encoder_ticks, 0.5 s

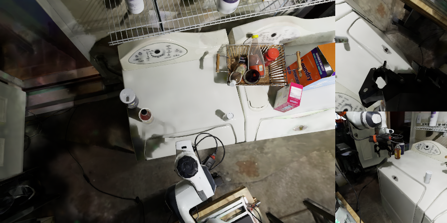R joints 2 -15 0 -137 -6 124 -24, 461 -7 146, 2 -9 -100, -49 87 -9, 88. Camera 529 60 1134, 18 -9 -98, -42 -91 0
2068,1879,2045,487,1978,3458,1777,88

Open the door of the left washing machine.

2056,2008,1980,519,1988,3565,1508,88
